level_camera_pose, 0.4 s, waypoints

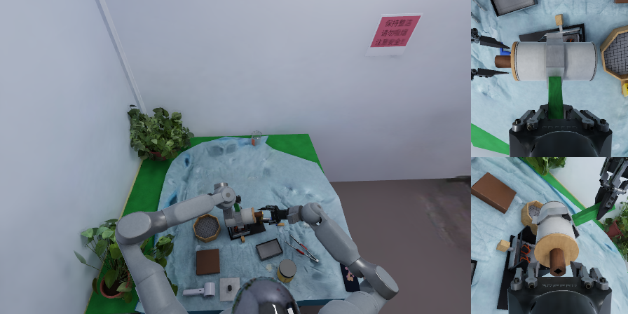R 103 1153 607, -79 55 28, -17 -63 76, 54. L -24 1082 647, 17 88 44, -98 21 -5, 24. Camera 1345, -2 75 67, 100 2 0
R526788402421555528483437576054 L494771412517588544402521495024

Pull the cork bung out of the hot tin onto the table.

R525789403422555529484437576000 L494770412517588544402521495000
